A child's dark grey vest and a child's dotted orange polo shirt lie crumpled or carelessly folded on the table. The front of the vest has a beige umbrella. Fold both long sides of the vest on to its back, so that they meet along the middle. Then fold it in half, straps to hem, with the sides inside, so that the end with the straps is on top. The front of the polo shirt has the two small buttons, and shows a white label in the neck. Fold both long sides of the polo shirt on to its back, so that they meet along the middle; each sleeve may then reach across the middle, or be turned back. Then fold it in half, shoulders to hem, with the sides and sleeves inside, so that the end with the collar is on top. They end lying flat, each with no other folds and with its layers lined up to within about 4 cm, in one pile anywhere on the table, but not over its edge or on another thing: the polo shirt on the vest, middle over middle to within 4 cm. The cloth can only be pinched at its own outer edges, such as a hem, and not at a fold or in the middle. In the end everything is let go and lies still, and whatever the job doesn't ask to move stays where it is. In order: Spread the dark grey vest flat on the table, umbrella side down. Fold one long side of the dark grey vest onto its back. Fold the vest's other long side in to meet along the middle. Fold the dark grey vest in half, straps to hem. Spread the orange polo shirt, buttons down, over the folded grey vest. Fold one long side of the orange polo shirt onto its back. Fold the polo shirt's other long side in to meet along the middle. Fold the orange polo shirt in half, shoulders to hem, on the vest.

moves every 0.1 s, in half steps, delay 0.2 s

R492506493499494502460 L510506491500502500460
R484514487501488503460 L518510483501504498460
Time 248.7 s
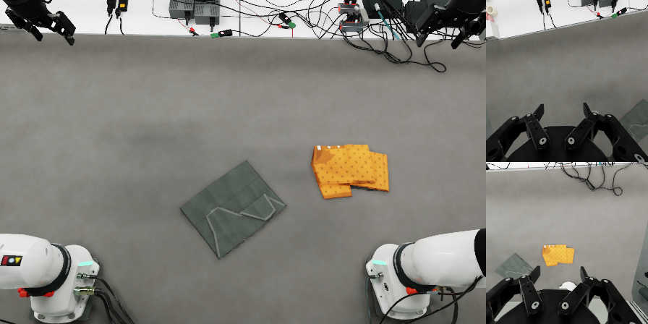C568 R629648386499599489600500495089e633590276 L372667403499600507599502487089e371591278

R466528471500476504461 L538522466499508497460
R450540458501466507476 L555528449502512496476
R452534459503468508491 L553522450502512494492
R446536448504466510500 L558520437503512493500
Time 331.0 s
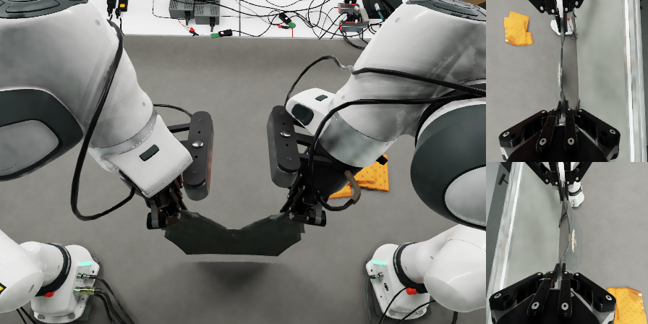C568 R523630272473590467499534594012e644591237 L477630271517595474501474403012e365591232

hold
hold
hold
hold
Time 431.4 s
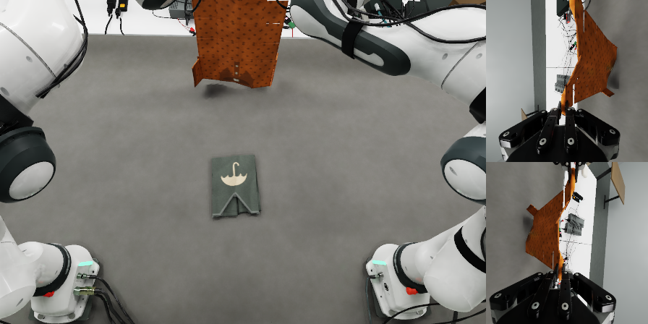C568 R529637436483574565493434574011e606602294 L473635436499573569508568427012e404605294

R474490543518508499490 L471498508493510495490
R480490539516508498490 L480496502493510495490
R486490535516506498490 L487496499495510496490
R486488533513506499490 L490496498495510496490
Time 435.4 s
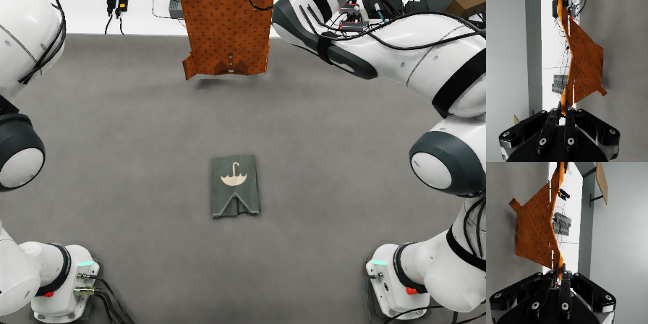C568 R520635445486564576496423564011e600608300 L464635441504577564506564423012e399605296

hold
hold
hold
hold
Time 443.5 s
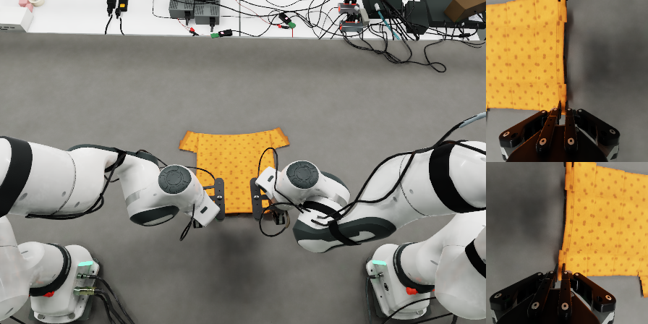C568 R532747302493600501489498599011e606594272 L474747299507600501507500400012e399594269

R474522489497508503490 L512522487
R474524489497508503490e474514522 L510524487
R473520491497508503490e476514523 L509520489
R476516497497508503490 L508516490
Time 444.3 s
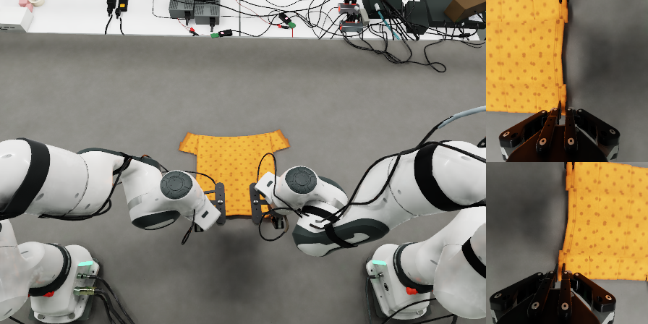C568 R532751300493600500490500599011e603595273 L474751297508600500508500400012e402595271

R479508504499506502490 L508506497
R483506506 L505506498
R485504505 L505504498
R490502504 L505500498
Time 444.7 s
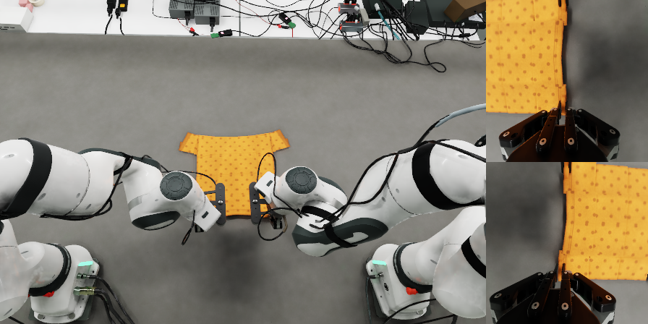C568 R531751300491600500493500600011e603596274 L475751297508600501508500400012e402596271

R495500502 L504498500
L504498500
hold
R504496500
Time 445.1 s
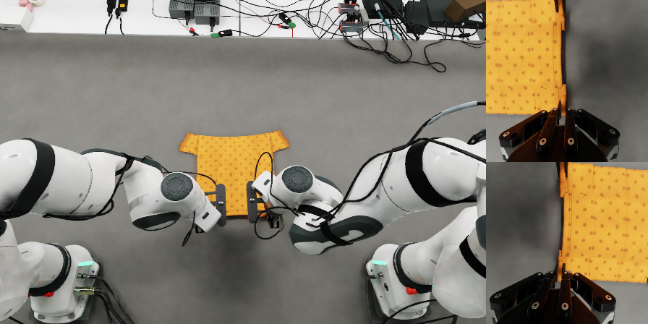C568 R529752300491600499493500600011e601596275 L475752296509600501507500400012e403596271

R504496500
R504496500
R504496500
R504496500
R504498500
R504498500
R504482506 L497484507
R504468510 L497470512
R503430529 L494434530
R502398544503500499490 L490398546504502502490
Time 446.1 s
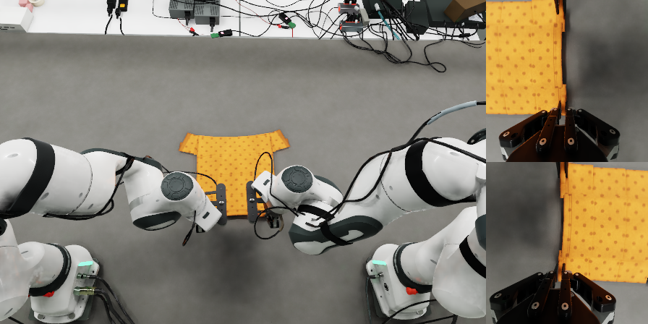C568 R529752301491600500493500600011e603596275 L476751297509600500508500400012e402595271

R499372566506498500490 L484368567508504501490
R500362580512496503490 L478350580513504499490
R500364591516496502490 L473348586518504499490
R504372597519496501490 L469354591520504499490
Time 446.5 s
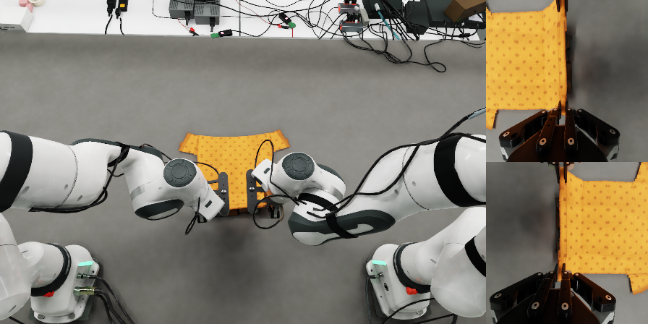C568 R528738309491600503495497600011e610593271 L477740306508600503509502400012e396593269

R503378603517496500490 L469364597519504501490
R500384606513496501490 L472370601516504502490
R496388611509496499490 L474376606510504502490
R494390614504494500490 L475378609508506501490
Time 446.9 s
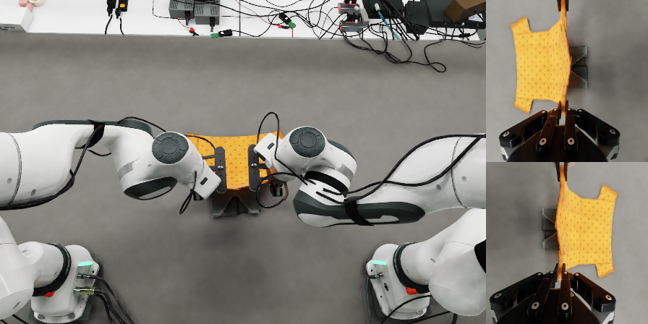C568 R528719324490599512495487599011e619590266 L474720321508599513509512401012e385589263

R493390618503494499490 L476380611504506502490
R491392617503494499490 L477380609504506502490
R489392617 L480380606
R486394613 L484380604
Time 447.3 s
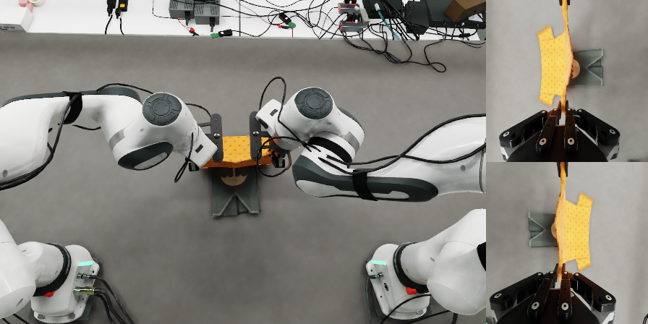C568 R528703342490598516495483599011e622589266 L472704339507598517509516402012e381588262

R482398614503494499490 L487382601502506501490
R477404616503494499490 L489386601503506499490
R473410619506494500490 L495392602
R471414624509492499490 L497396607503506499490
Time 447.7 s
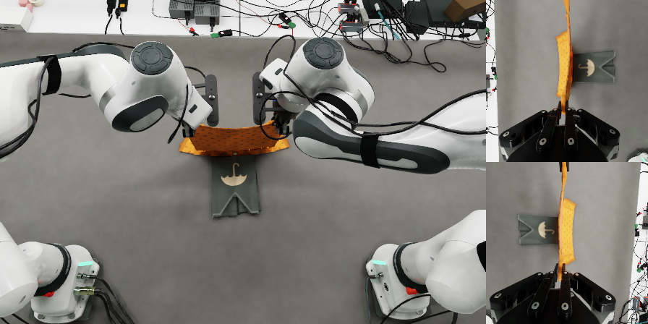C568 R529685358490598519496480598011e622589268 L469687356507598520509520402012e380588264

R472416627512492498490 L500400610502506501490
R472414627512492496490 L505402614502506501490
R472414627514492497490 L507404615504506502490
R470414626514492497490 L506404617504506502490
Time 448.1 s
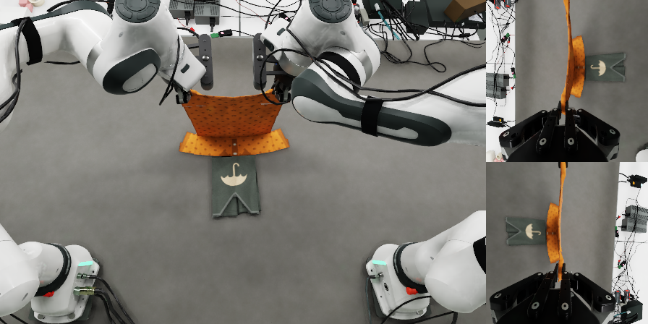C568 R528670375489596526497473596011e619591273 L466671372507597524510523403012e382589268

R470434622513492499490 L507424611506506502490
R472452616512492498490 L506440606507506503490
R473470610510492497490 L505456599507508503490
R473486608510492496490 L505472599509508504490
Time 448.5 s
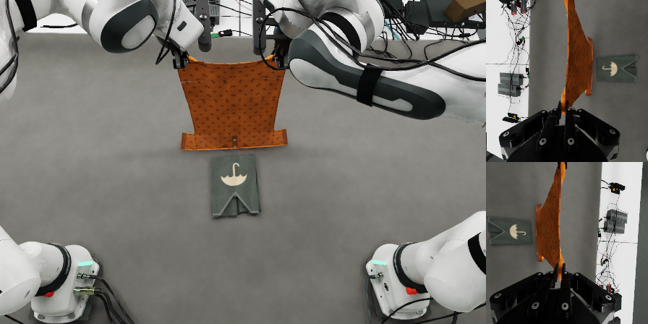C568 R527657392488593535497465594011e615593279 L466659389507596528510527404012e386592275

R473494610512494496490 L503478598510508502490
R472498612512492496490 L502482602512506503490
R472502586510492497490 L506484576510508502490
R471500583511492500490 L507484574512508503490
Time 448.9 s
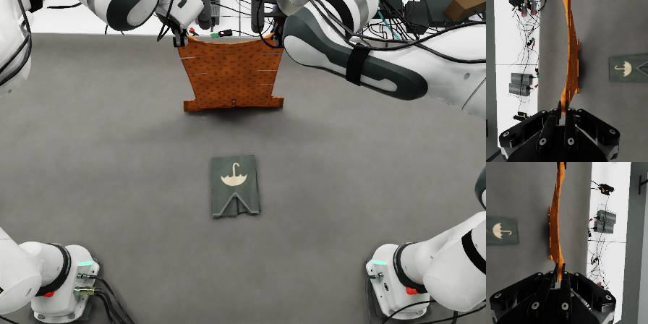C568 R526654406489591540497460591011e610597286 L464656403506594532510532406012e390595282

R470500579511492500490 L509484568512508503490
R472498575511492500490 L508482566513508501490
R473500571509490499490 L507482561511508500490
R474502563509490499490 L509484553508508501490
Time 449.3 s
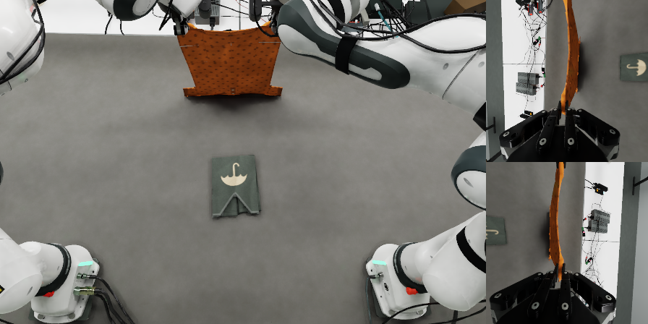C568 R525654415489589544498456590011e607600292 L464656413505593537510536407012e393598287

R474502554507490499490 L509484542508508501490
R475504546507492499490 L511484537508508501490
R475502540507492499490 L511486532506508500490
R476504538507492499490 L509486530506508500490
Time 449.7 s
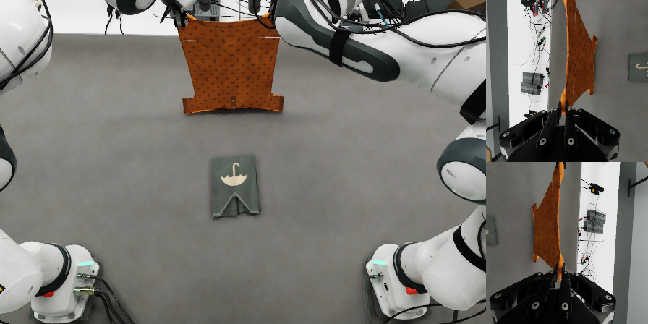C568 R525653422489588546497454589011e605603295 L464655419505592539510539408012e394600291

R477504536507492499490 L508486529506508500490
R479504537507492499490 L508486529506508500490
R479504535505492498490 L509486525506508502490
R480506528504490500490 L510486519506508502490
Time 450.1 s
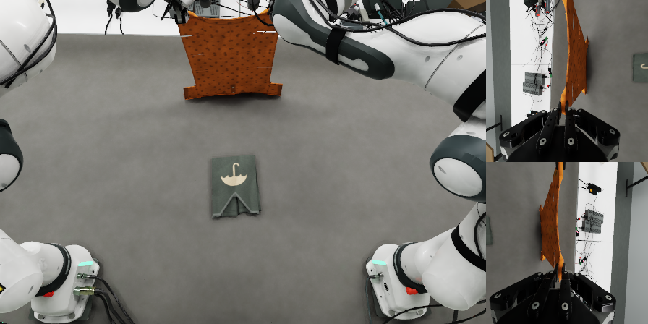C568 R524653425489587548497452588011e604604297 L463655422505591540510540409012e395601293

R479506524503490499490 L509486515506508502490
R479506520503490499490 L509488510504508502490
R479506515503492499490 L510486508504508502490
R478508512503492499490 L510486506504508502490
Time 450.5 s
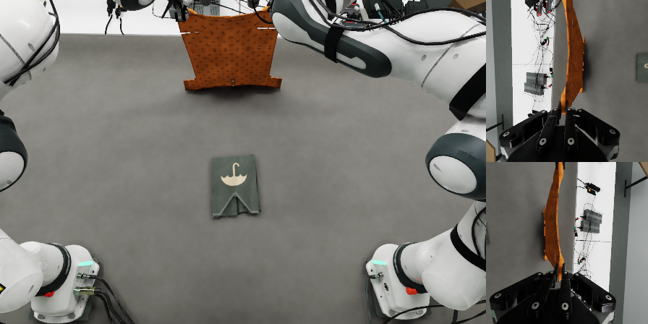C568 R524653427489587548497451587011e603605298 L463655423504591541510541409012e396602294

R478508512503492499490 L509488506504508502490
R478508511503492499490 L509490506502508501490
R482506508 L507494503
R488502504 L508498501
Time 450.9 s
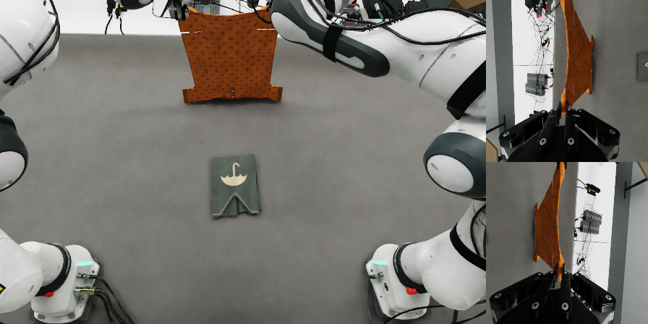C568 R523653428489587549495450587011e602606299 L464654424505591542507542409012e396602294

R494498500 L507500499
R499496497 L506502496
R502498496 L503502497
R502500494
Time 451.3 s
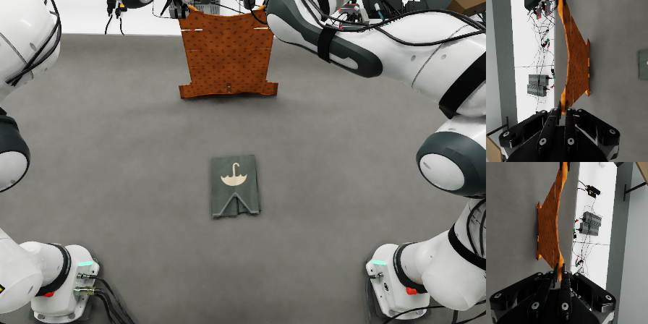C568 R521654429488586550493449586011e601607300 L464653425504590543505543410012e396602294

R502502494
R500502494
R500502494
R502500494
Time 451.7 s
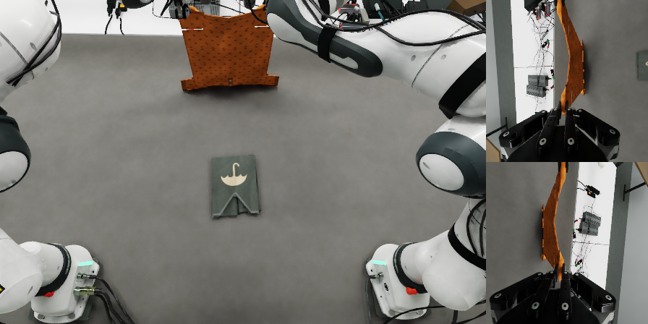C568 R521653429488586550493450586011e601607300 L464653424505591542506542409012e397602294

R502500494
R504500495
R504500495
R504500495
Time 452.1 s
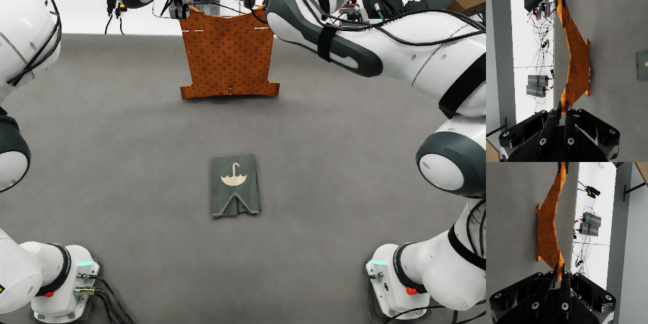C568 R521654429488586549494450586011e601607300 L465653424505591542506542409012e397602294

R504500495
R504500495
R504500495
R504500495
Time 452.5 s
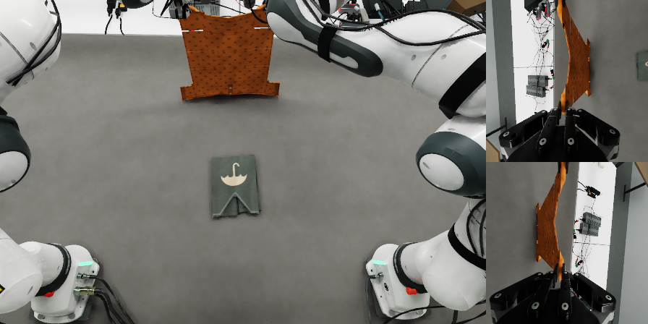C568 R521654429488586549494450586011e601607300 L465653424505591542506542409012e397602294

R504502495
R503502497
hold
hold
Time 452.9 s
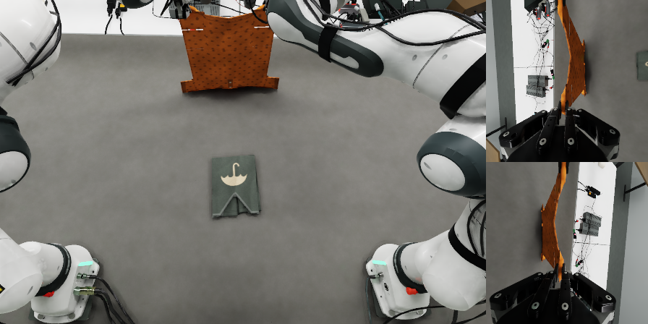C568 R521654428488586549493450586011e601607299 L465653424505591542506542409012e397602294

hold
hold
hold
hold
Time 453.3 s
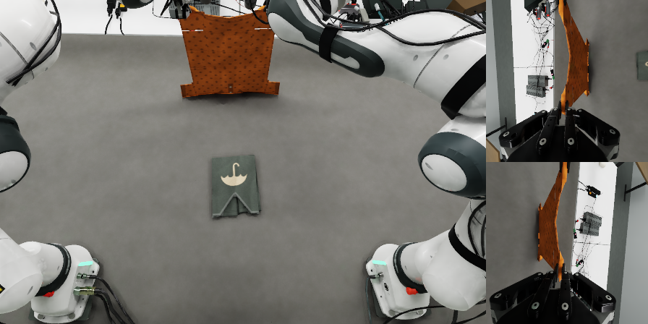C568 R522654428488586549493450586011e602607299 L464653424505591542506542409012e397602294

hold
hold
hold
hold
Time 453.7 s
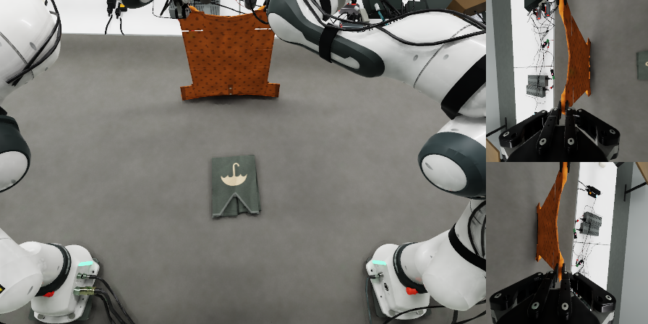C568 R522654428488586549493450586011e602607299 L464653424505591542506542409012e397602294

hold
hold
hold
hold
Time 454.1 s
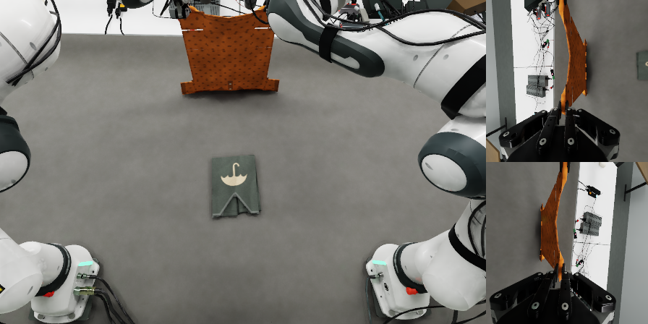C568 R522654428488586549493450586011e602607299 L464653424505591542506542409012e397602294

hold
hold
hold
hold
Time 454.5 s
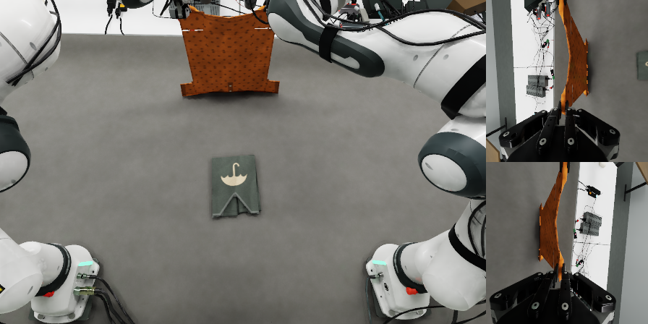C568 R522654428488586549493450586011e602607299 L465653424506591542506542409012e397602294

hold
hold
hold
hold
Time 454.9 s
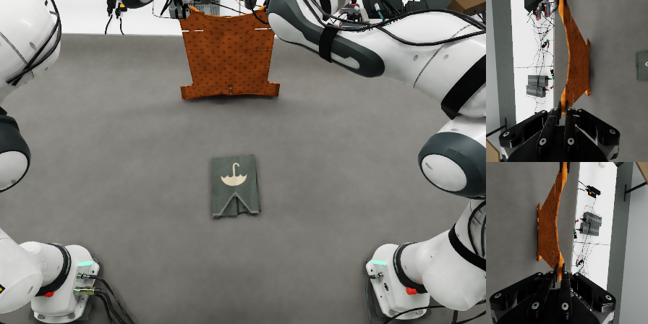C568 R522654428488586549493450586011e602607299 L465653424506591542506542409012e396602294

hold
hold
hold
hold
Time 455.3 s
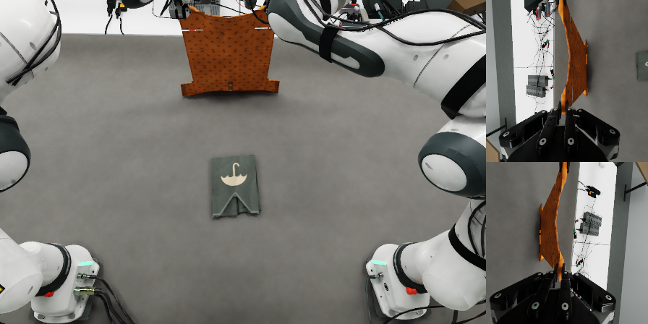C568 R522654428488586549494450586011e602607299 L465653424506591542506542409012e396602294

hold
hold
hold
hold
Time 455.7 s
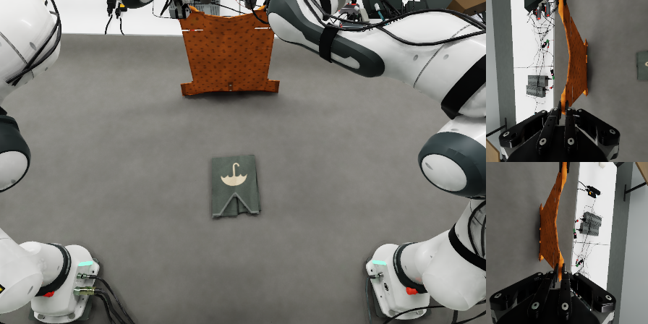C568 R522654428488586549493450586011e602607299 L465653424506591542506542409012e396602294

hold
hold
hold
hold
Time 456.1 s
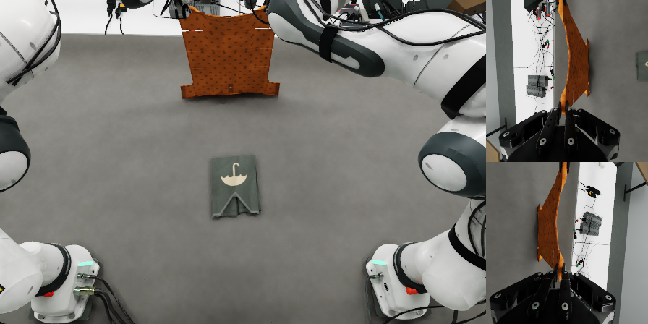C568 R522654428488586549493450586011e602607299 L464653424506591542506542409012e396602293

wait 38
R502496490 L501496492
R500494483 L502494484
R503490460498500499490 L502490462
R507486440496500500490 L503488445498498499490
R513492419492502499490 L502494427494498500490
R521500401488502497490 L502500416492496499490
R526512388484504498490 L499512411487496499490
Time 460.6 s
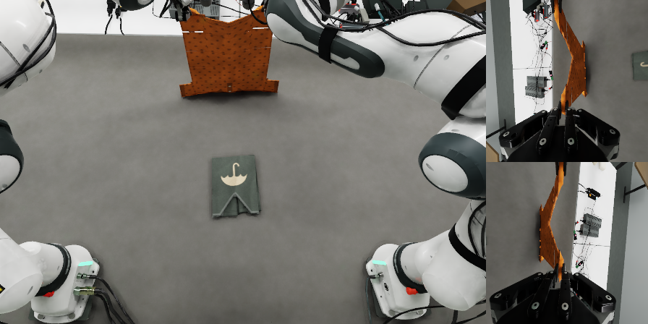C568 R520652426486586549493450586011e602606298 L466652419507591541505541409012e395600290

R529520382482506497490 L498520409485494500490
R529532382481506499490 L496530408485494500490
R529538382483506500490 L499536407485494500490
R530544383483506500490 L499540407484494498490
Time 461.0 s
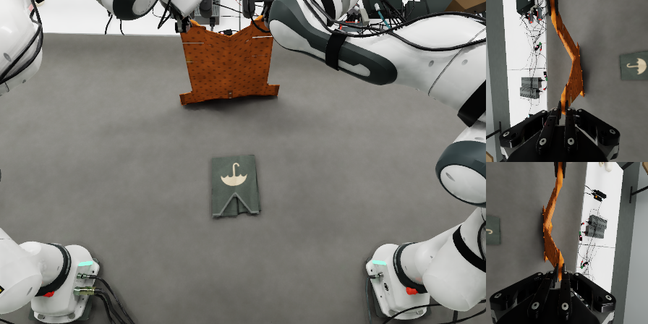C568 R520654414487589543491456589011e605601293 L467654407507593536504536407012e392596284

R530548383484506498490 L500542405484494498490
R530548383485508500490 L499542407484494498490
R530550383485508500490 L501542408486494498490
R530554383485506500490 L501546408486494497490
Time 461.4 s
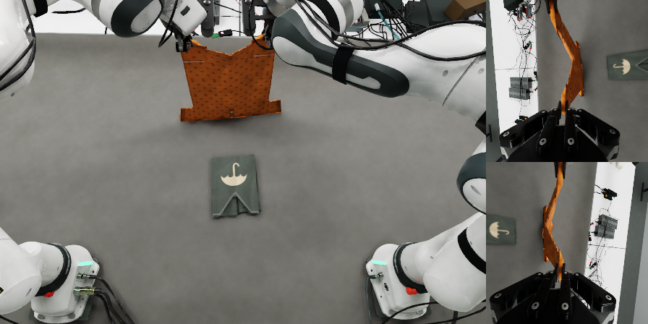C568 R521660402488592537490462592011e608598287 L467660395506595530504530405012e389593279

R530558385487506501490 L502550410486494497490
R526544409490506503490 L501536434491494496490
R525546411490506503490 L503538439491494496490
R526548409488506502490 L505540435491494494490
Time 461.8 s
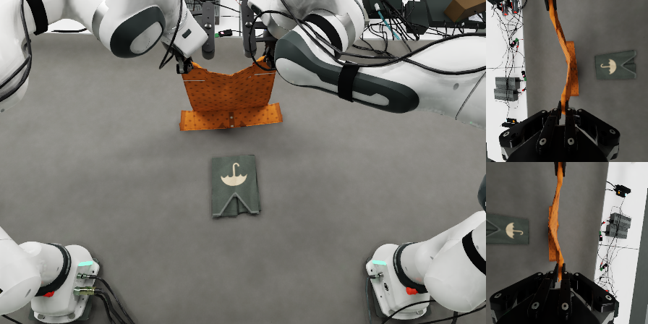C568 R522667390489595531490468594011e611595282 L467668382506597523504523403012e386591274

R524540421490508503490 L506532448491494494490
R523546417490508503490 L506538442493494495490
R524550410490508503490 L508542438495494496490
R524546419490506503490 L507536445495494496490
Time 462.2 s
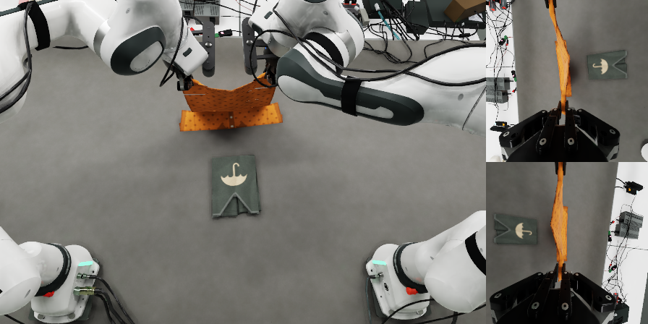C568 R523673381490596526490473596011e614593279 L467674374506598519504519402012e385590271

R525550413490506503490 L509542437498494495490
R526554409488506502490 L507544434498494495490
R527550414490506503490 L508540438500494496490
R526554409491508501490 L507544434500494496490
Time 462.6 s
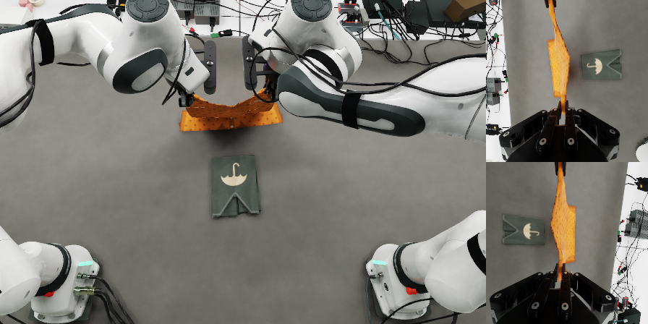C568 R523681373490597521490478597011e615592277 L468682366506598518504517402012e383589268

R525558407493508501490 L506546431500494496490
R525552413495508502490 L504540441502494496490
R526554409497506503490 L503542439502494496490
R528556405497506503490 L504544437502494496490
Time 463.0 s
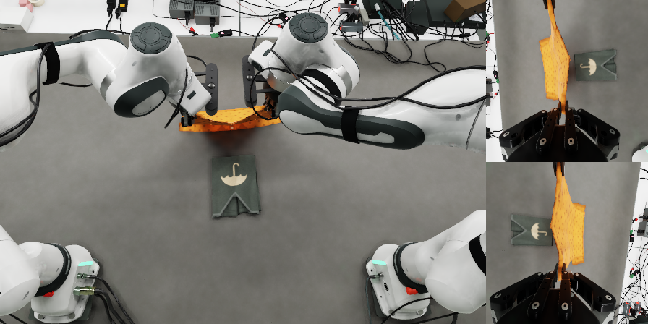C568 R524689363491598517490482598011e616592274 L469690356507598517504516401012e382589265

R529550413498506504490 L504538443503494497490
R529552408499508502490 L505542439503494499490
R530554406499508502490 L506544438503494499490
R531548413499506502490 L505536446503494499490
